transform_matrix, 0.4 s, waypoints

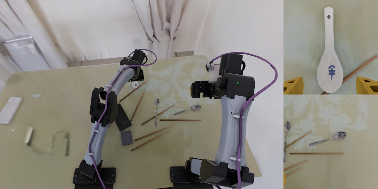R 280 -274 305, 48 0 -88, 0 -100 0, 93. L 523 41 75, 41 3 -91, 9 -100 0, 51. Camera -93 -16 915, 51 2 -86, -1 -100 -2
right matrix: 0.877 -0.003 0.480 0.280 -0.001 -1.000 -0.005 -0.274 0.480 0.004 -0.877 0.305; gripper: 0.093
left matrix: 0.908 0.093 0.408 0.523 0.087 -0.996 0.035 0.041 0.409 0.004 -0.912 0.075; gripper: 0.051

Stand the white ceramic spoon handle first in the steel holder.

left matrix: 0.909 0.095 0.407 0.525 0.088 -0.995 0.037 0.040 0.408 0.002 -0.913 0.032
